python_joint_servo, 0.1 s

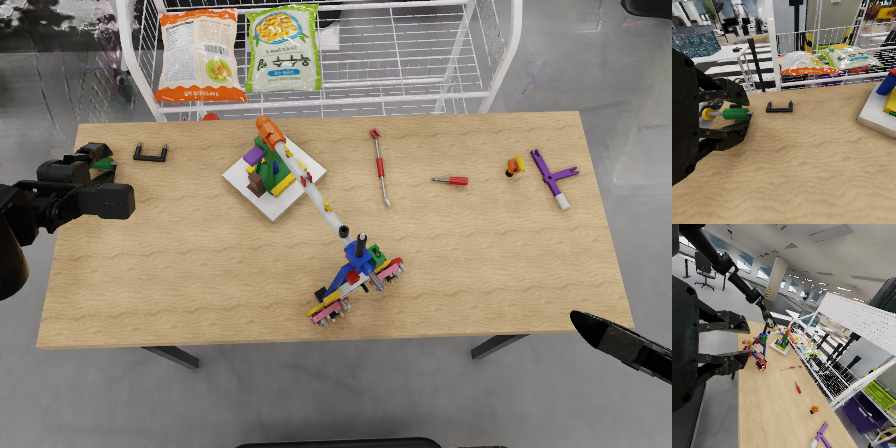R joints 65 -36 -71 -138 -129 62 -2, 263 -262 301, 62 66 -42, 12 -61 -79, 30. L joints -46 55 -71 -67 -13 4 -19, 630 414 28, 70 -8 -71, -71 9 -70, 29. Camera 157 10 846, 38 -2 -92, -3 -100 0
right.servo_j([1.138, -0.637, -1.247, -2.411, -2.255, 1.078, -0.028])
right.gripper.move(0.030)
left.servo_j([-0.797, 0.964, -1.238, -1.175, -0.235, 0.076, -0.329])
left.gripper.move(0.029)

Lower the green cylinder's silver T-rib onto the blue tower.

right.gripper.move(0.031)
left.servo_j([-0.798, 0.965, -1.238, -1.170, -0.234, 0.072, -0.328])
left.gripper.move(0.000)
